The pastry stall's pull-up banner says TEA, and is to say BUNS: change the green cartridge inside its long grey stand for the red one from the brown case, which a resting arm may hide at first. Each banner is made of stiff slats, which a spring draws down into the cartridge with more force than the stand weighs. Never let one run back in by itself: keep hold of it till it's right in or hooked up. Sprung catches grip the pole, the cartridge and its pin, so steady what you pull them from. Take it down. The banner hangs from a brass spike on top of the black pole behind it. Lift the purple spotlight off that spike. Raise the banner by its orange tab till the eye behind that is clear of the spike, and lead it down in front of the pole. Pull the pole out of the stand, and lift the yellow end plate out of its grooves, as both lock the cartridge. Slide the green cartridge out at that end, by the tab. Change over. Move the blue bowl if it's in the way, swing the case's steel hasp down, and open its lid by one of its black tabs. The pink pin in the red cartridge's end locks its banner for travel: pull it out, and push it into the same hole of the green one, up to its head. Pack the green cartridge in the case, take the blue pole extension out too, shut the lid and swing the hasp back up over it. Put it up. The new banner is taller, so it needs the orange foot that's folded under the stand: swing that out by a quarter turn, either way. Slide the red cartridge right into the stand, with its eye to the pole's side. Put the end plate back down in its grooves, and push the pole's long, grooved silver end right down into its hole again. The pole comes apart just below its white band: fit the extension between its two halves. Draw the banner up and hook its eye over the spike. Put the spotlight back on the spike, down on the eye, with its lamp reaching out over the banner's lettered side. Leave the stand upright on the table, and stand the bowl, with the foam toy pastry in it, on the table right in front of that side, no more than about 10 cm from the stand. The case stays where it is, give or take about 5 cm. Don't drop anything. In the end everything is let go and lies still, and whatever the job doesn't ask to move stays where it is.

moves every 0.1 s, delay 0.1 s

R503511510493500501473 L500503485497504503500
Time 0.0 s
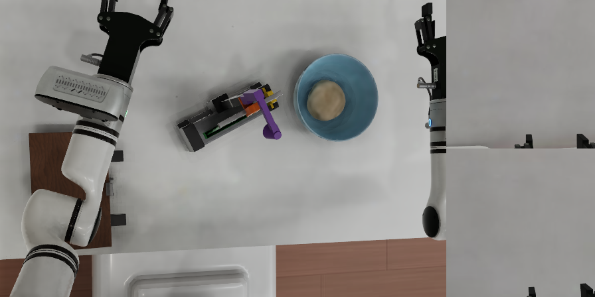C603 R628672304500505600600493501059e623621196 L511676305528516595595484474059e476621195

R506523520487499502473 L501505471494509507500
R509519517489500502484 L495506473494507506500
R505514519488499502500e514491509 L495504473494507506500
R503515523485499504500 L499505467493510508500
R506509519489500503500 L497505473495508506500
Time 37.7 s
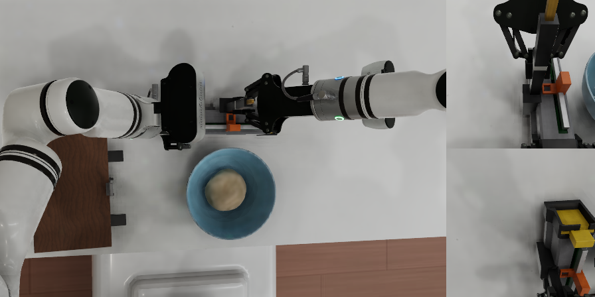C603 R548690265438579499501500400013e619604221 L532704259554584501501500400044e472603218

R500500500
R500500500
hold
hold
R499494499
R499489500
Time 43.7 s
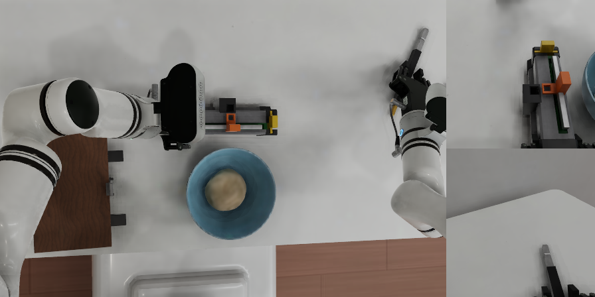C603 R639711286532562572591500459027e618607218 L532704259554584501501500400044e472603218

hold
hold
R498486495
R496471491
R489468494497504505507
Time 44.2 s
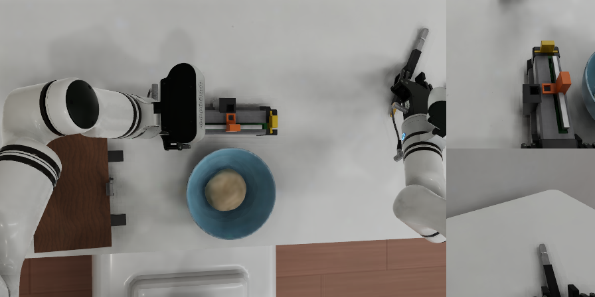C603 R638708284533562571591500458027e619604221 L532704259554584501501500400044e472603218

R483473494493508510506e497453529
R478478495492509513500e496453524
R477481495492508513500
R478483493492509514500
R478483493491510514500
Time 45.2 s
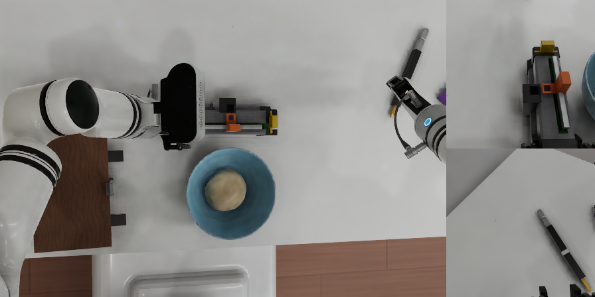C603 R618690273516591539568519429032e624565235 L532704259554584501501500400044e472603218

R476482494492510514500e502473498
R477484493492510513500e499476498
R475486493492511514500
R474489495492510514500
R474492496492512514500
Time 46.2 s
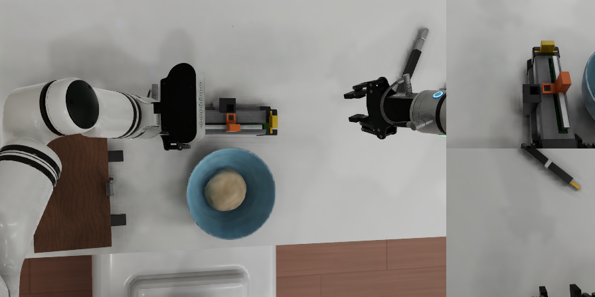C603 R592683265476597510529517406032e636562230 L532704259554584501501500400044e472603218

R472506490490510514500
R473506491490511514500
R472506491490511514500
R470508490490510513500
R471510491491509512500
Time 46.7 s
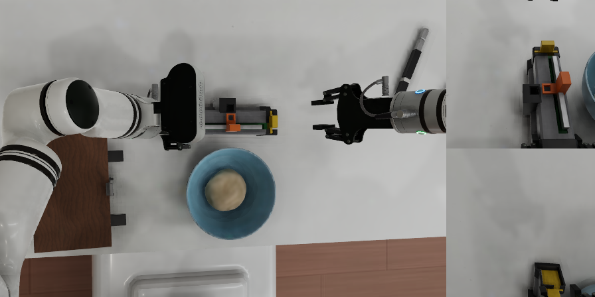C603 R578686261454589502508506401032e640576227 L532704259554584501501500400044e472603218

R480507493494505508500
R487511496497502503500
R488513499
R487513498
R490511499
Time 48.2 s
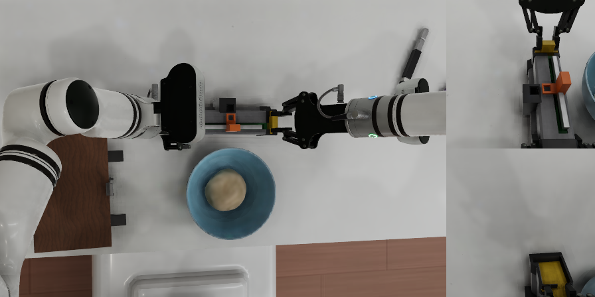C603 R566697259446584499502500400020e631592225 L532704259554584501501500400044e472603218

R499500500500501500482
R499500500500500500482
hold
hold
hold
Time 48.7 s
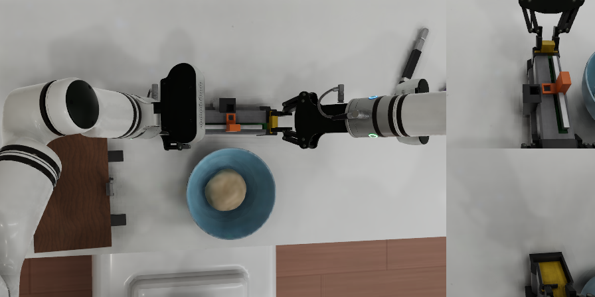C603 R566697259445584499501499400019e631592225 L532704259554584501501500400044e472603218

hold
R499485500
R499470500
R502462501
R504462502501499499490
R519477502503498493490
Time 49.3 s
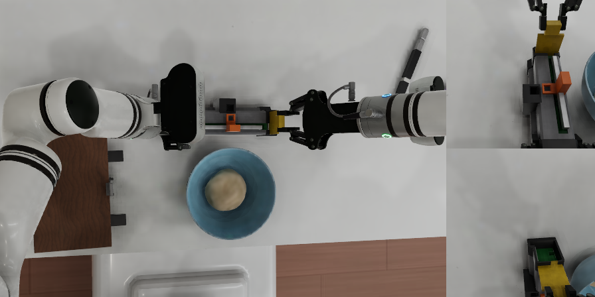C603 R566686259445584499501499400019e636583227 L532704258554584501501500400044e472603218

R533490503505496488490
R533496502505496489490
R531495503505496489490
R536496502505495487490
R532496504505495489490
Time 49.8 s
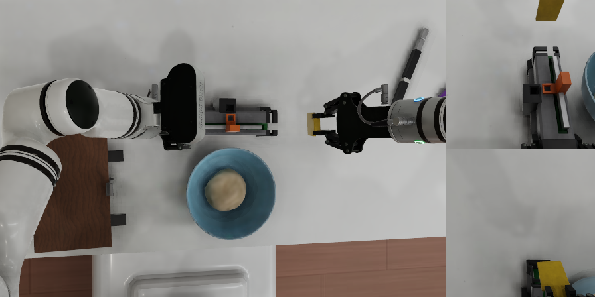C603 R580682258462593501508504400019e638568229 L532704258554584501501500400044e472603218

R532496503505496489490
R535496502505496487490
R531495503505496488490
R530495503505496489490
R534496501505495488490
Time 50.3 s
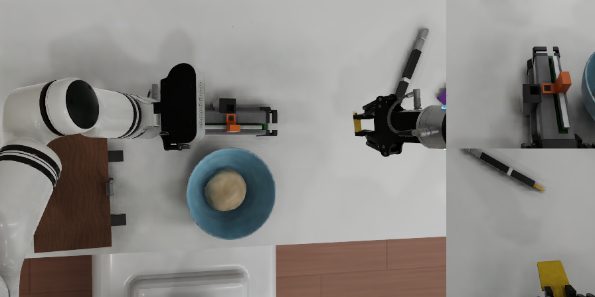C603 R597681258483598506516509402019e635556230 L532704258554584501501500400044e472603218

R531497502504495489490
R530498502505495488490
R534500501505495487490
R527501499504493489490
R527503500504495489490
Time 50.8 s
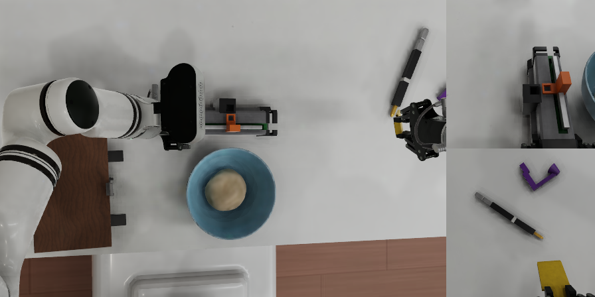C603 R615680257505599513525511404019e626549232 L532704258554584501501500400044e472603218

R531505498504494487490
R527505498504494489490
R527508497503493488490
R533511496504494486490
R529511494503495489490e510523502
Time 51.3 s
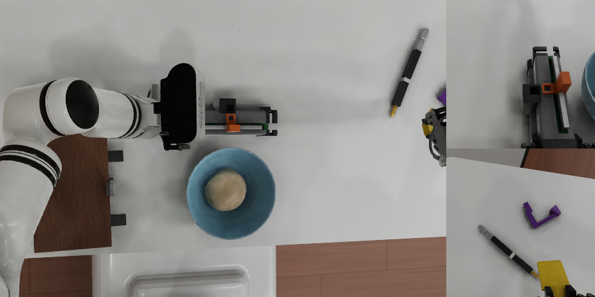C603 R630683257525594522535512407019e619552234 L532704258554584501501500400044e472603218

R528512494503495489490e509526501
R533514495504497487490
R528514494503497489490
R529513494503496488490
R533514495504495487490
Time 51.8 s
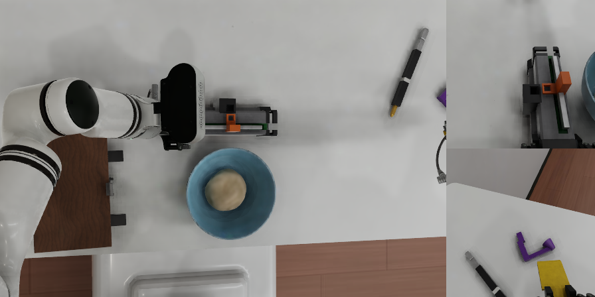C603 R645689255542586530545510411019e621566235 L532704258554584501501500400044e472603218

R529514494504496489490
R529513493504497488490
R532514494504496487490
R528514493503496489490e505537488
R528515493503497489490e507538484
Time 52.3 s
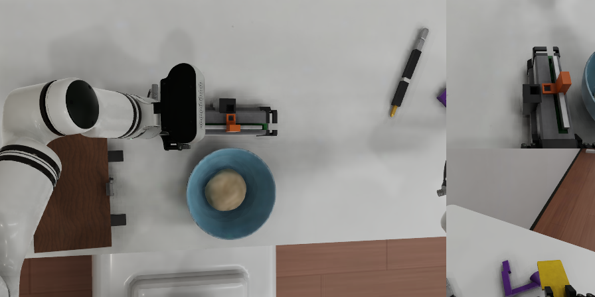C603 R661695253556572540553505416019e620584232 L532704258554584501501500400044e472603218

R530515494504497488490
R526515493503497489490
R514509494501498494490
R506511496
R504514500
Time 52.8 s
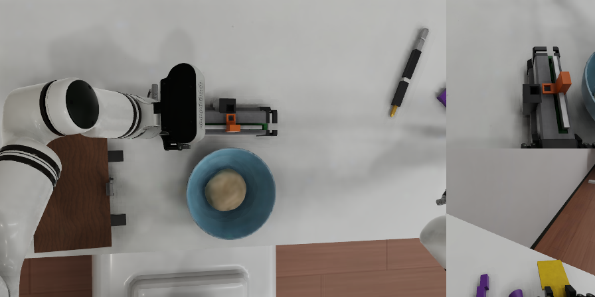C603 R672701251565561546558500419019e621599224 L532704258554584501501500400044e472603218

R502516497
R502513496500501499490
R503510497
R502509497
R502508497
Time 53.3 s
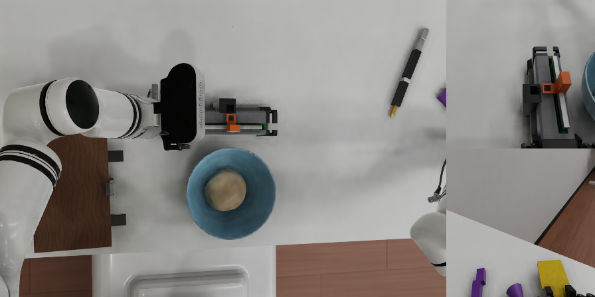C603 R672707252565560546558500419019e620605220 L532704258554584501501500400044e472603218

R501508497
R501508497
R502506497e505507492
R502503497e506504495
R503500498
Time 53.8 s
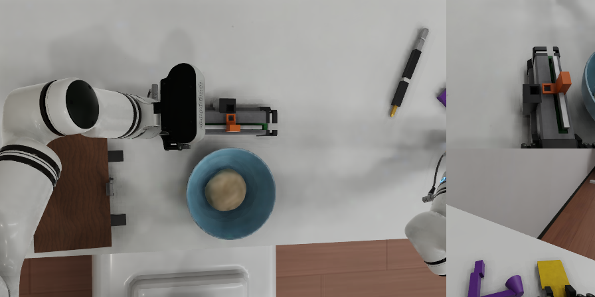C603 R672711251565560546558500419019e621608217 L532704258554584501501500400044e472603218

R504498500
R503499499
R503499499
R502499499
hold
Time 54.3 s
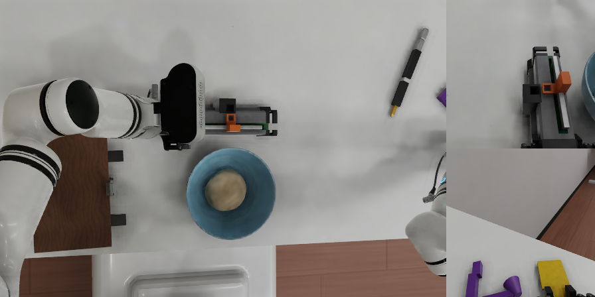C603 R673711251565560546558500418019e621608217 L532704258554584501501500400044e472603218

hold
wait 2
R500500500501500500514
R500500500501500500515
R499501500500499500512
hold
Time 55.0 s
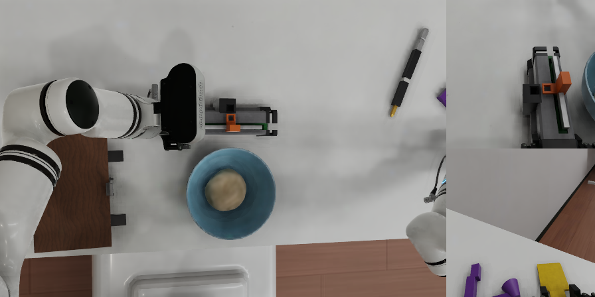C603 R673710251566559546558500418031e622608217 L532704258554584501501500400044e472603218

hold
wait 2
R495485497
R491470495
R477465503498502506492
R463469506496504512492
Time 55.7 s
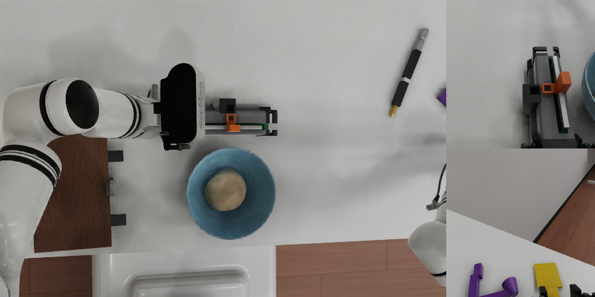C603 R669704248565562545557500418031e622602222 L532704258554584501501500400044e472603218

R462474510497504513494
R467480508497504512500
R468482506496505511500
R480488506498503506500e508478505
R480488507499502507500e510479503
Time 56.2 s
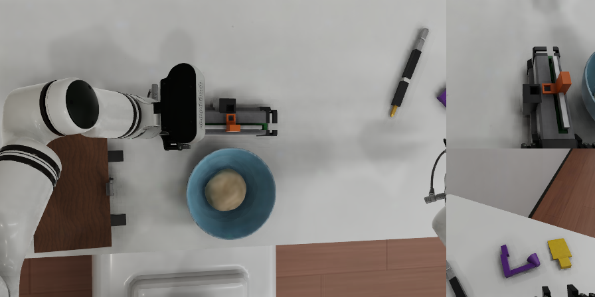C603 R651694250553577536550505414025e622580233 L532704258554584501501500400044e472603218

R475486501497504510500
R468482506497504512500
R480488506499503507500
R481489505498503507500
R471487503496503510500
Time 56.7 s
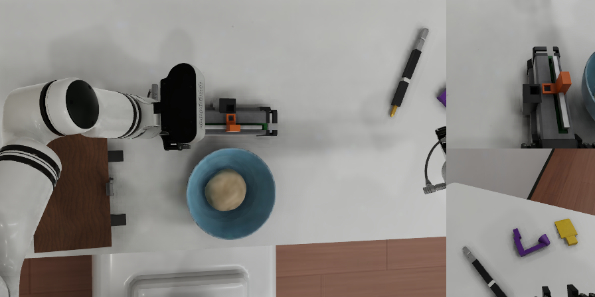C603 R640689251543586529544508411025e625569234 L532704258554584501501500400044e472603218

R465482508497504512500
R480488505499503507500
R480489505499503507500
R471488503497504510500
R464486507497504512500e509483496
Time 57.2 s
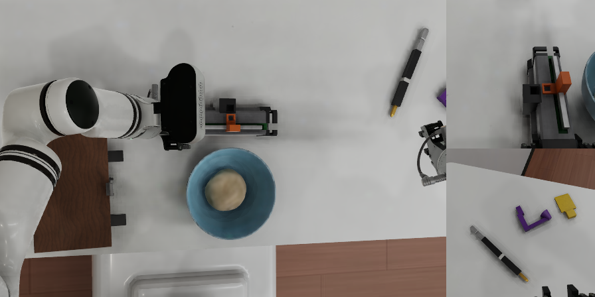C603 R627683252530593521537509408025e627559234 L532704258554584501501500400044e472603218

R465488506497505512500e509488496
R465490504497506513500
R466491504497505512500
R465493505497505512500
R463496504497505512500
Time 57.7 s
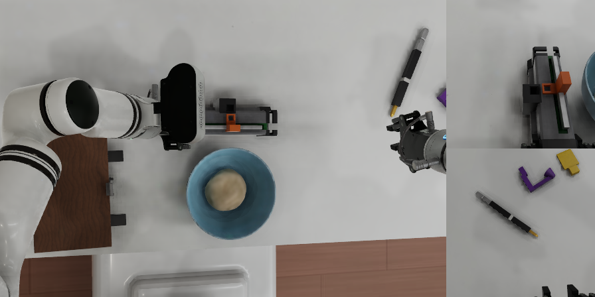C603 R608679253510599514528510405025e630554232 L532704258554584501501500400044e472603218

R465497503497505512500
R465500502496504512500
R464502501496505512500
R463503500496505512500
R464504500495504511500
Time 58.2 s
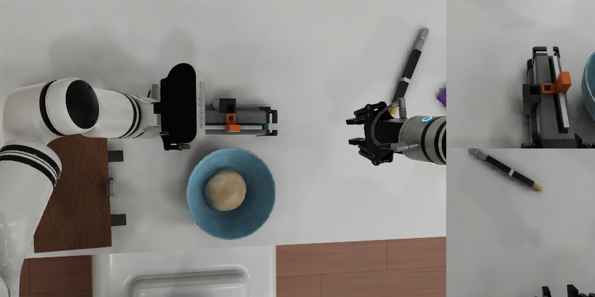C603 R590678255489599508518510402025e631557232 L532704258554584501501500400044e472603218

R464505500495505512500
R463506499496505512500
R478505499498503507500
R477504500497503507500
R469504501496504510500
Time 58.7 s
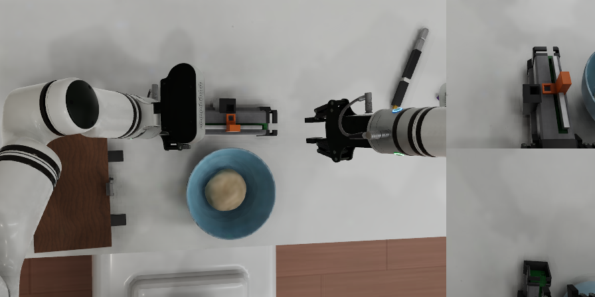C603 R574680256472596503511506401025e632566232 L532704258554584501501500400044e472603218

R463505499495505512500
R479504498497503507500
R479506498497503506500
R469507500497503509500
R465508498496503510500
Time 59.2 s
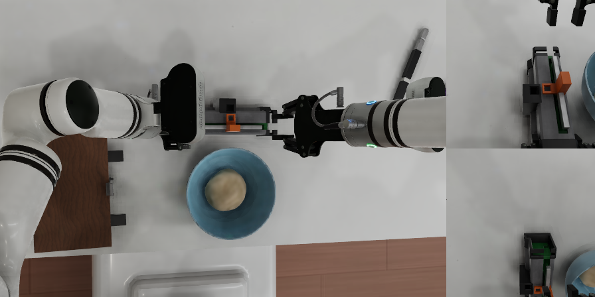C603 R560683257457590500504502400025e631576231 L532704258554584501501500400044e472603218

R479506498497503506500
R487510498499502503500
R489514500
R489514499
R490511499
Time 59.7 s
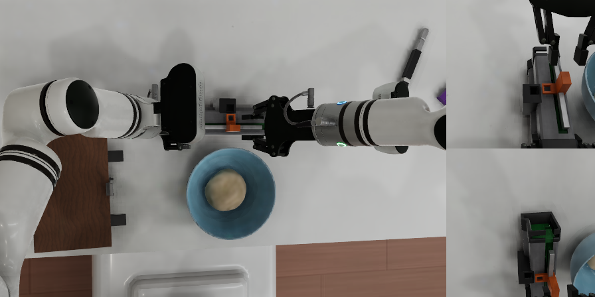C603 R551688256451587500501500400025e627585230 L532704258554584501501500400044e472603218

R492508500
R494506500
R495505500
R496506500
R496506501
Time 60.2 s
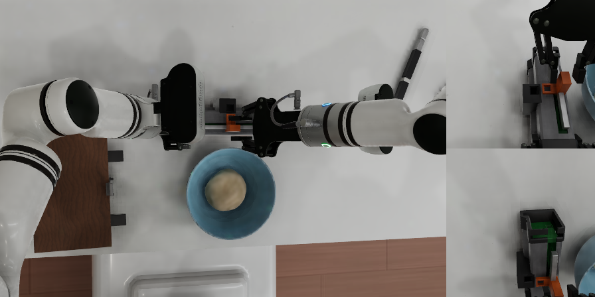C603 R548693256450587500501500400025e623589230 L532704258554584501501500400044e472603218

R495506500
R496503499
R498501499499500501475
R499500501500500500475
R500500500500500500488
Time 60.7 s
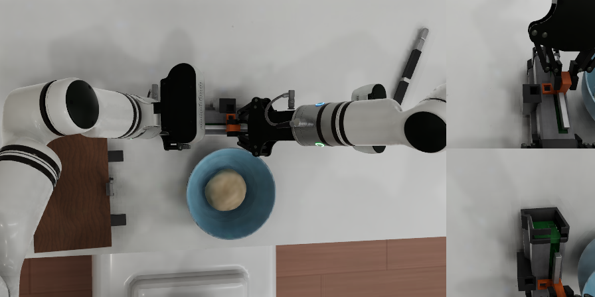C603 R547695256450587499501500400012e621591229 L532704258554584501501500400044e472603218

R500500500500499500490
R500500500500500500490
R499500500500500500490
hold
hold
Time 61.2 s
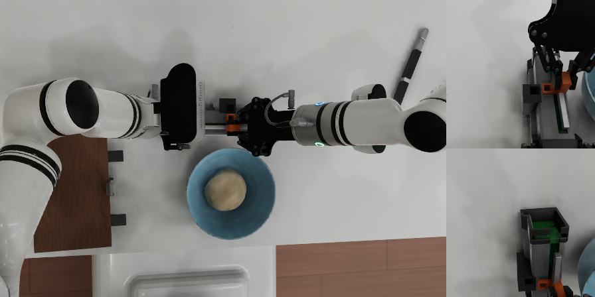C603 R547695256450587499501500400011e622591229 L532704258554584501501500400044e472603218

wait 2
R505500500
R510500500
R524500502
R536500502
R532500502
R531500502
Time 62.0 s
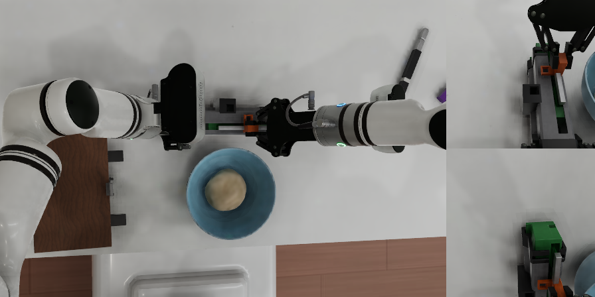C603 R556694256450586499501500400011e628591227 L532704258554584501501500400044e472603218

R535499502
R534500502
R532499502
R535499502
R533500502
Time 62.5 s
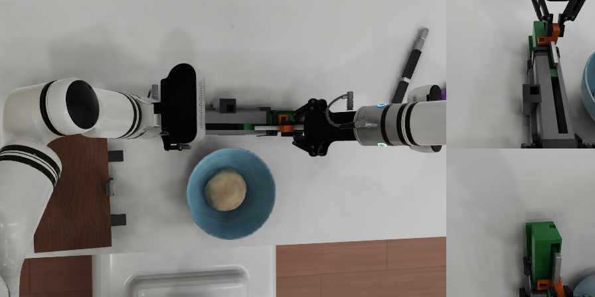C603 R571694256450587499502500400011e638590223 L532704258554584501501500400044e472603218

R532499502
R535499502
R533499502
R518497486
R505494473
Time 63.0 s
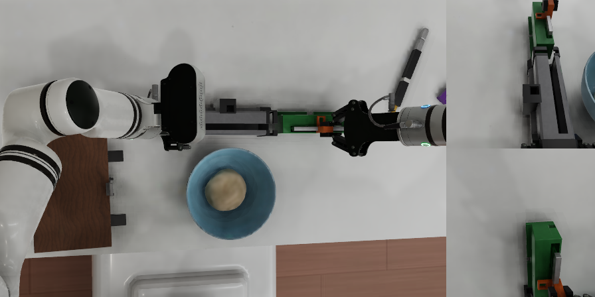C603 R587694255450587499501500400011e646590217 L532704258554584501501500400044e472603218

R503495469
R504497483
R503500487
R502502487
R502503486
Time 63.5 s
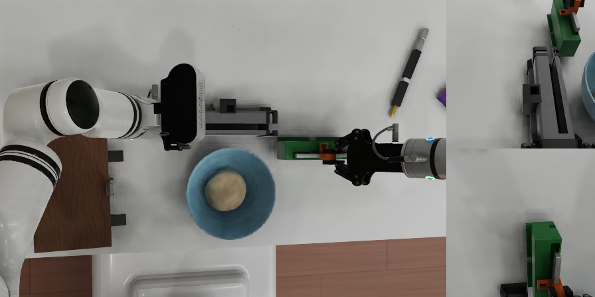C603 R587693244450587499501499400011e653586212 L532704258554584501501500400044e472603218

R502503490
R502502492
R502501493
R501501496
R501503499
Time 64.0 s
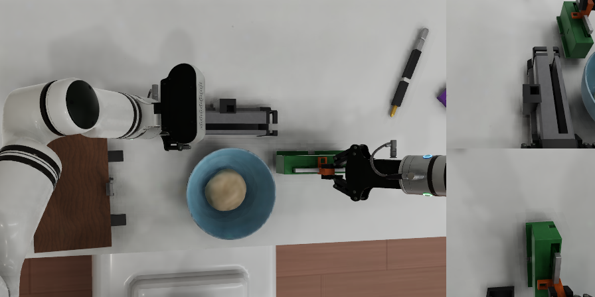C603 R587695238450587499501499400011e655586210 L532704258554584501501500400044e472603218

R501506501
R500507501
R499504500
hold
hold
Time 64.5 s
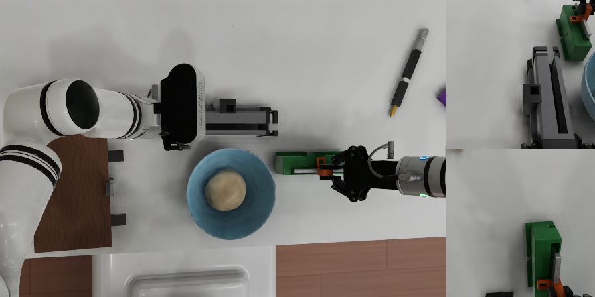C603 R588697238450587499501500400011e655588210 L532704258554584501501500400044e471603218

hold
R500499501500500500516 L500485500
R500499501500500500516 L500470500
R500499501500500500513 L501472503
L501471503502501498490
L502465500
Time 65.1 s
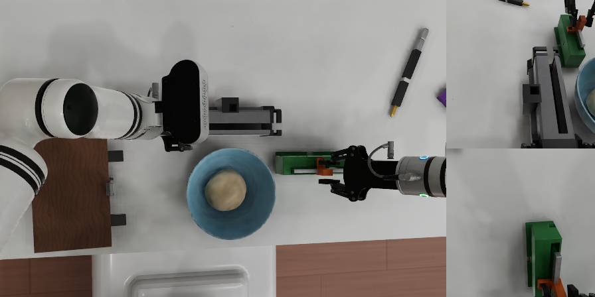C603 R588697238450587499501499400025e655588210 L532696258554584500502499400044e464598218

L503471502
R505492501 L502473499502499492490
R509484501 L504468495503497486490
R512481501 L502473492502495483490
R512481501 L503481491502495482490
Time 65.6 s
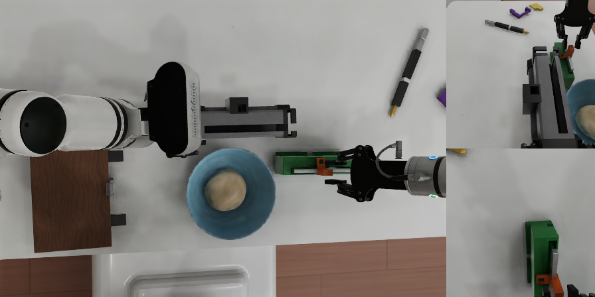C603 R590693238450587499501500400025e656585209 L532682256564576504504502400044e454595212

R508489501 L504486490501495481490
R504497500 L505486490501495480490
L505485491501494480490
L505484490501494480490
R497488497503501506475 L506483491501494480490
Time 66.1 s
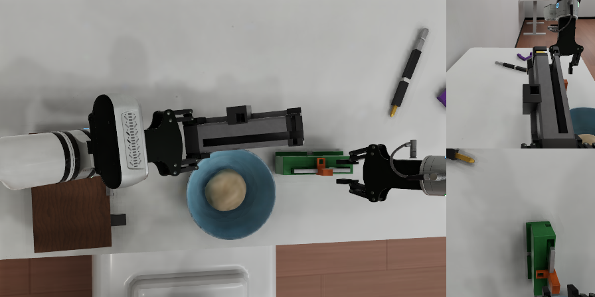C603 R592689239450587499501500400025e659581207 L532676251584552512512503401044e452605197

R493475496507501512475 L506483492501495480490
R494471496507502514487 L505483492502495480490
R494470496507503515500 L505482493502494480490
R493471495507503515500 L504487497501496488490
R493473494506502515500 L504492501500499495490
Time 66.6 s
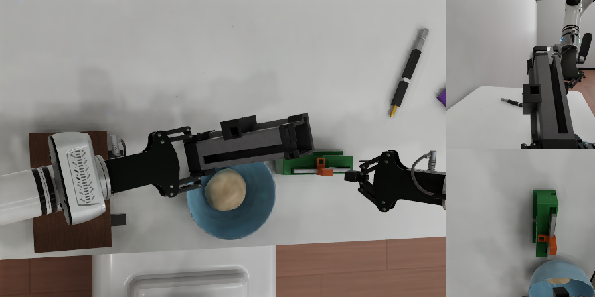C603 R587675238432573511500514401000e666583193 L533670246595524521521500402044e459614191

R487477498506502515500 L502493504
R482480501506502516500 L503492504
R476485504506502516500 L503492504
R472490507506502516500 L502492504
R471492507506501515500 L501495502
